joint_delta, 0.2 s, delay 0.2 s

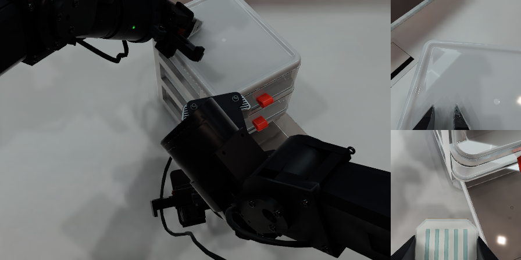R joints 46 102 71 -31 20 29, 336 -42 81, 53 8 -84, 19 -98 2, 54. L joints -26 124 110 -23 18 17, 529 -9 168, 52 -62 -58, -77 -64 0, 13. Camera 71 -3 601, 55 -2 -83, -3 -100 0

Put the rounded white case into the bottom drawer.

R295426388613284162459 L500504494481498501501
